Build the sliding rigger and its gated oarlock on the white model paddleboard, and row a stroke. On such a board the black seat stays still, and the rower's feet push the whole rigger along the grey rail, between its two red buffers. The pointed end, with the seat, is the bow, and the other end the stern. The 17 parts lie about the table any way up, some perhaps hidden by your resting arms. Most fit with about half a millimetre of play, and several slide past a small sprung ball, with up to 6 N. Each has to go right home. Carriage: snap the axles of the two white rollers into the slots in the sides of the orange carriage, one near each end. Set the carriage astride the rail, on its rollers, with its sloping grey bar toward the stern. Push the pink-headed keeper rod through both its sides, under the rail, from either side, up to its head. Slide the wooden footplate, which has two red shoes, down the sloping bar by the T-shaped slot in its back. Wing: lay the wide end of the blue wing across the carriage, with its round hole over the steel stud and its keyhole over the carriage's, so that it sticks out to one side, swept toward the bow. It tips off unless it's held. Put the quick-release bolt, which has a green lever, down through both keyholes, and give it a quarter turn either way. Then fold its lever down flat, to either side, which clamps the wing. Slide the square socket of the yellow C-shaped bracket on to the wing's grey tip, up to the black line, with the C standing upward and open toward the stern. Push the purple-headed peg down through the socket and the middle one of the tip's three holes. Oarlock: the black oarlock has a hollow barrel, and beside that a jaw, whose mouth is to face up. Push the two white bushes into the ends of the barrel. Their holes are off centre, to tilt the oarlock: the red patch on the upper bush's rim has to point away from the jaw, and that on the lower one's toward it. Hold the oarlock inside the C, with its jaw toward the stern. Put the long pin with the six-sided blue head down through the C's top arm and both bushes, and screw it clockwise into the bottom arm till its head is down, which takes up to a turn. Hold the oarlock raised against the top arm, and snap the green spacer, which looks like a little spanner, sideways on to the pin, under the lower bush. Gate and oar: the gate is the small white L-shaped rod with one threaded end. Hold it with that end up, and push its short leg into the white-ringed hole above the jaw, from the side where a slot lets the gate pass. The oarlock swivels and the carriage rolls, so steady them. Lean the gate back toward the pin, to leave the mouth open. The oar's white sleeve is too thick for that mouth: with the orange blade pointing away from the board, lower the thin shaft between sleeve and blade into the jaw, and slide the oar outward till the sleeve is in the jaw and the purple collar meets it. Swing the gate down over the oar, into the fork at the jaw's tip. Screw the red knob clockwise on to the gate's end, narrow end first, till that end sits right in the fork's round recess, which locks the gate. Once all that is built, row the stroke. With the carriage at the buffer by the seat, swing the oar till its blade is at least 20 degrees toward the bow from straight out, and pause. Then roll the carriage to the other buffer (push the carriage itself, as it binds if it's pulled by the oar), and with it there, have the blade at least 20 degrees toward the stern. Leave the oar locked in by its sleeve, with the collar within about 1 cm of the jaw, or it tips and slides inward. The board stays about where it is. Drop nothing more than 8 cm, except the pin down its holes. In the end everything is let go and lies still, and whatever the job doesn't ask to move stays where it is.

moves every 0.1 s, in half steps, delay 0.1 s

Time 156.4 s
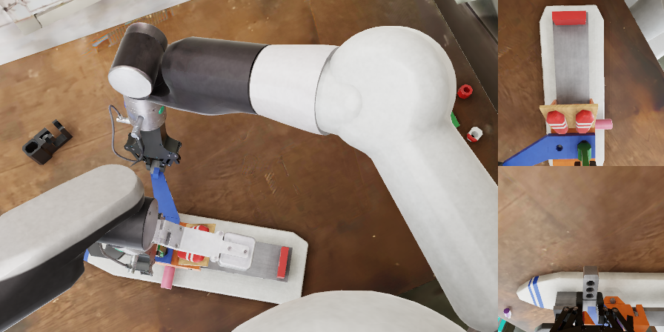C574 R463719314495597475599501483016e534624302 L467708277501600501483501401017e415605230

hold
hold
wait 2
L499498491
L500494483
L498492482
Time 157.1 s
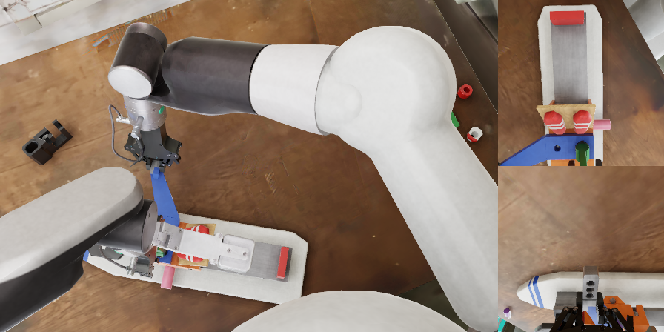C574 R463719314495597475599501483016e534624302 L467707276501600501483501401026e414605229

L497492486
L496492483
L496494483
L497496481
L497498480
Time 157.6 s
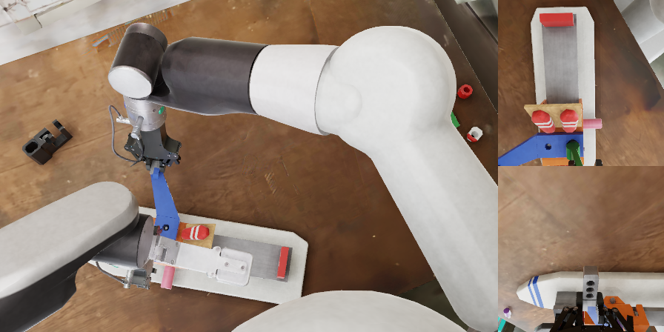C574 R463719314495597474599501483016e534624302 L466706272501600501483501401027e413604226

L497502481
L496504483
L497508481
L497510481
L498512484
